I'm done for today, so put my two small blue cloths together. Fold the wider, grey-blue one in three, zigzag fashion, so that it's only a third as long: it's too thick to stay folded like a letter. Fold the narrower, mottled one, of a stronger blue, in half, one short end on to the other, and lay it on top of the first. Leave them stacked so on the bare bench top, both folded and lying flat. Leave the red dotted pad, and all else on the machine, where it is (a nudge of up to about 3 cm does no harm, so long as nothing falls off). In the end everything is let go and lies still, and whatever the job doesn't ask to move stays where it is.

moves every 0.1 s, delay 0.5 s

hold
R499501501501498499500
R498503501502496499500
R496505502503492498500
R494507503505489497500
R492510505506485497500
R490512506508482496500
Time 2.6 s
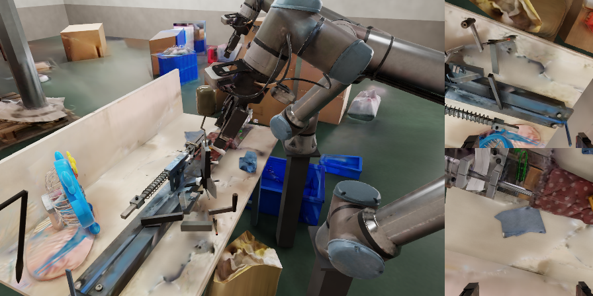C531 R504578565452588502496500400087 L498580384453588502497501400087

R488514506509479495500
R487516507510476495500
R485519507511473494500
R484521507512469493500
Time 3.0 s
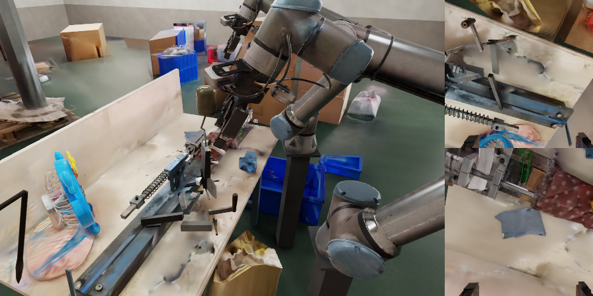C531 R503579565453589501502502400087 L498580384453588502497501400087

R482524507513466493500
R481526506513464492500
R479529506513461492500
R478531505514459492500
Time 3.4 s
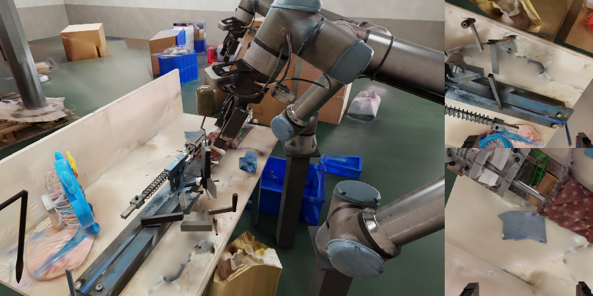C531 R500583566457590500518508402087 L498580384453588502497501400087

R477534504514457492500
R477536503514455491500
R476538502513453491500
R476540501513451491500
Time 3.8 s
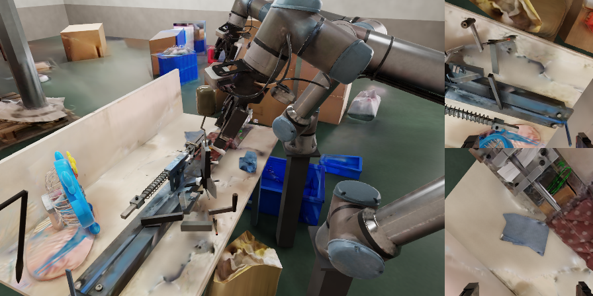C531 R496588568463593498545516412087 L498580384453588502497501400087

R475542500512449491500
R475544498512448491500
R475545497511447490500
R475547495511447490500
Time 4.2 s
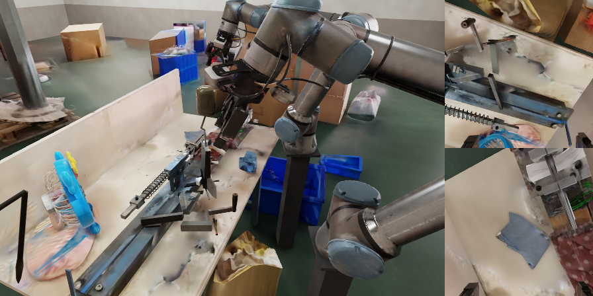C531 R491596569470595497574521436087 L498580384453588502497501400087

R476548494510446490500
R477549492509446490500
R478550491508445490500
R478550490507445490500
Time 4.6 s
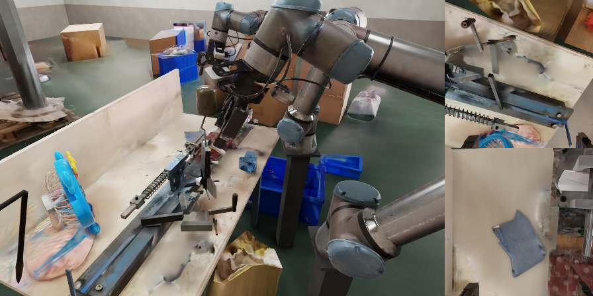C531 R485607569479598496595519474087 L498580384453588502497501400087

R479550489506446490500
R480550488506446490500
R482550487505447489500
R483549486504449489500
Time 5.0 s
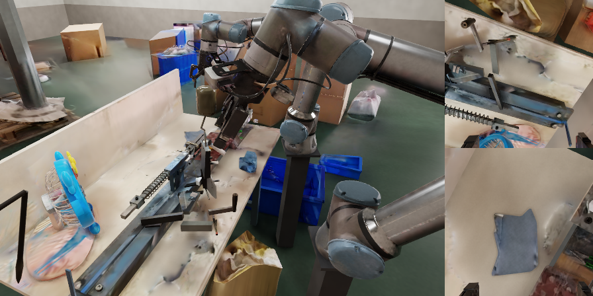C531 R480618568489599498598511519087 L498580384453588502497501400087

R485548486503450489500
R486547485503452489500
R488546485502453490500
R489544485501456490500
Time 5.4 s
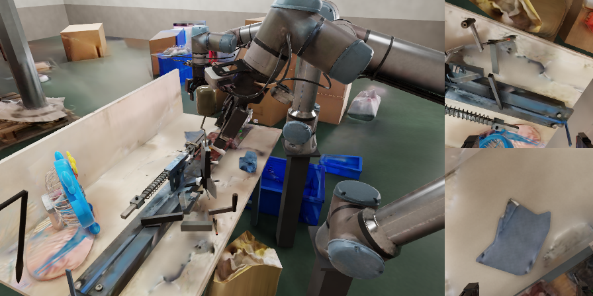C531 R475630565498600500580501561087 L498580384453588502497501400087

R490542486501458490500
R491540486500461490500
R492537487500463491500
R493534488500466492500
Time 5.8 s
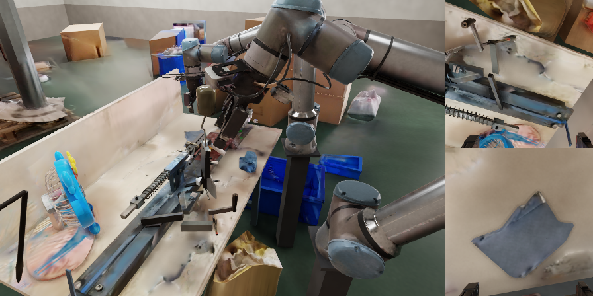C531 R471642561507600504547493588087 L498580384453588502497501400087

R494531489500469492500
R495527490500473493500
R496523491500477494500
R497519492500481495500
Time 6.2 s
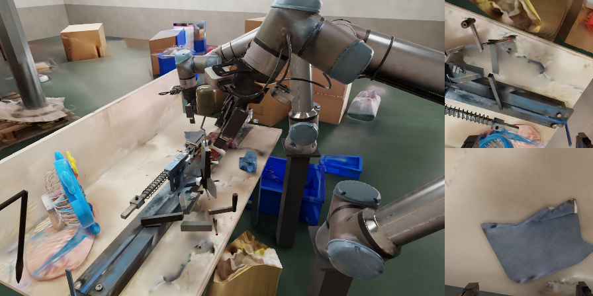C531 R469653558513599509513490599087 L498580384453588502497501400087

R497515494500485496500
R498511496500489497500
R498507498500493498500
R498504499500496499500
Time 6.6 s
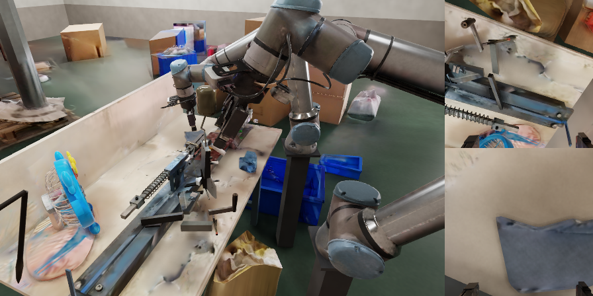C531 R468660555517598512486490598087 L498580384453588502497501400087

R498502499
hold
hold
hold
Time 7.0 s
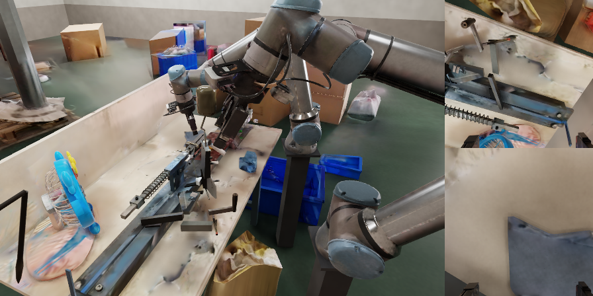C531 R467664553519597515472491596087 L498580384453588502497501400087

hold
hold
hold
hold
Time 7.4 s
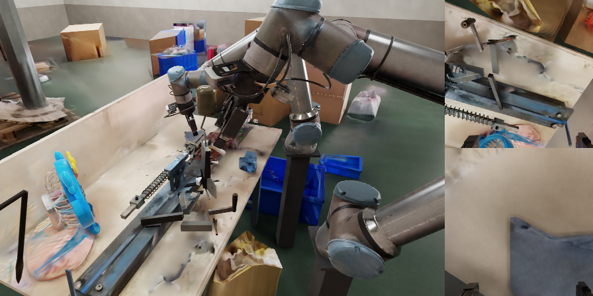C531 R467665553519597515470491595087 L498580384453588502497501400087

R501506499500500500460
R502512497500501500460
R502517496500501500460
R503521494
R503523494500501500469
R503524493499501500484
R503524493
R503524495499501500482
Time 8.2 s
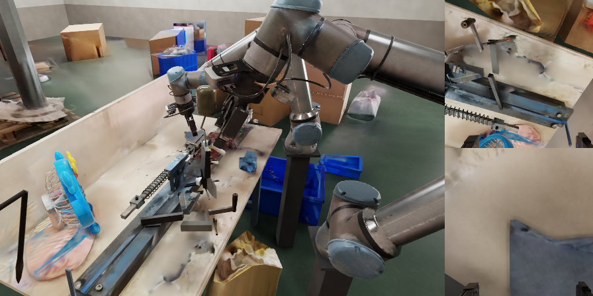C531 R467666553519597515470491595081 L498580384453588502497501400087

R503524496500501499485
R502524498500500499486
R502521499500500499486
R502518499
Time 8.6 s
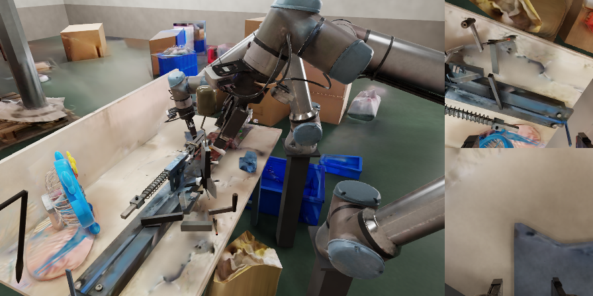C531 R467671552519597515470491595046 L498580384453588502497501400087

R502514500
R502510499
R501506500500500500470
R501504500500500500470
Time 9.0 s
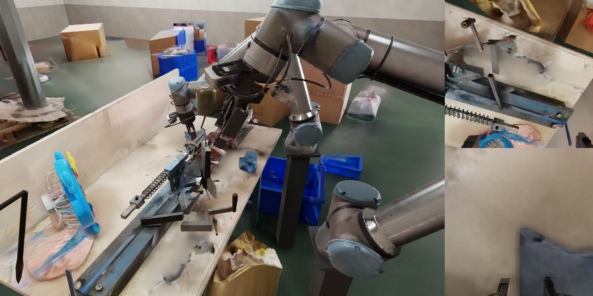C531 R467677551519597515471491595032 L498580384453588502497501400087

R502503499500500500470
R502502499
R503503499499500499482
R504500497500500499491
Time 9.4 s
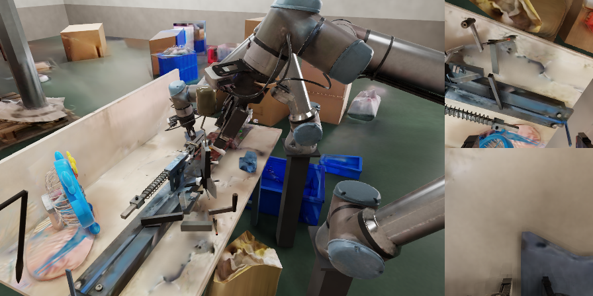C531 R467680551519597515471491595030 L498580384453588502497501400087

R504499497500500499491
R504500498500500500491
R503500498
R503500499
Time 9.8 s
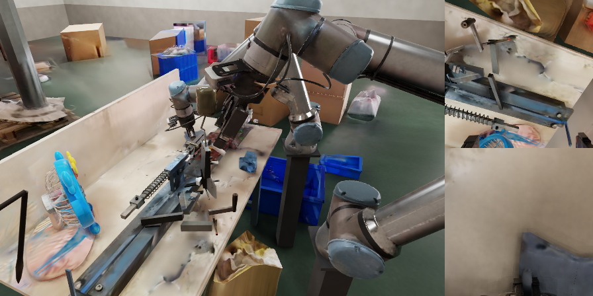C531 R467680550518597515471491595009 L498580384453588502497501400087

R502500499
hold
R501494500
R501488501
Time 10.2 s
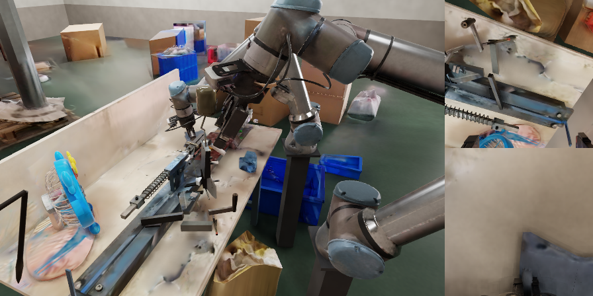C531 R468680550519597515471491595009 L498580384453588502497501400087

R500482502
R500478503
R498476504
R498475504
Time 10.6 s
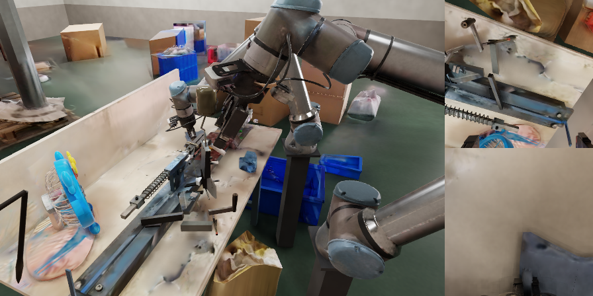C531 R468680550519597515471491595009 L498580384453588502497501400087

R498474504
R498477504
R499482503
R499488503
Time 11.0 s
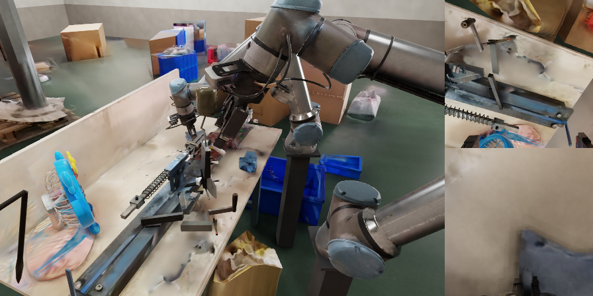C531 R468677550519597515471491595009 L498580384453588502497501400087

R499493502
R499496502
R499498501
R499498501
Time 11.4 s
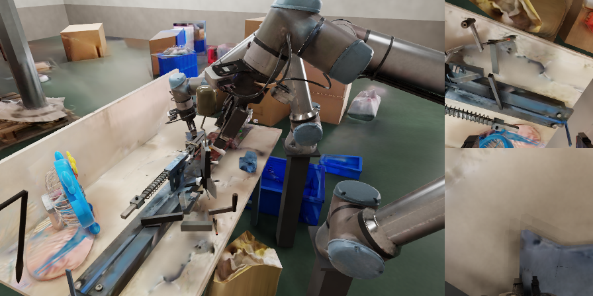C531 R468671551519597515471491595009 L498580384453588502497501400087

hold
R499495504
R499491507
R498486510
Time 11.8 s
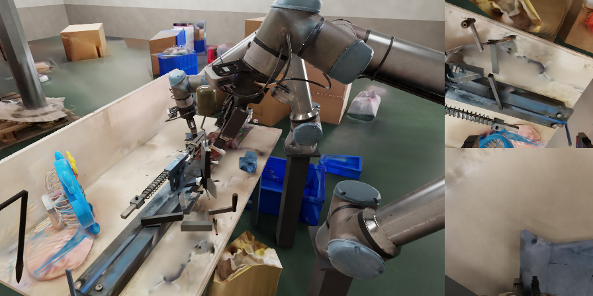C531 R468669551519597515471491595009 L498580384453588502497501400087

R498483512
R498482513
R498481514
R498481514
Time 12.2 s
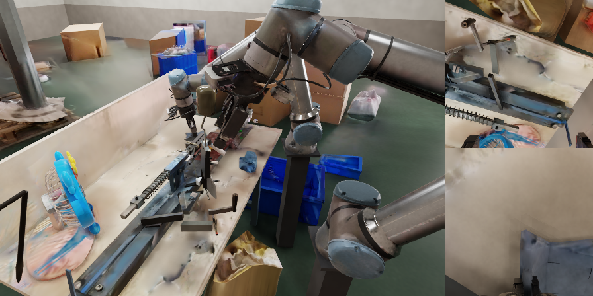C531 R468668551519597515471491595009 L498580384453588502497501400087

R498483512
R498485514
R498487516
R498489518
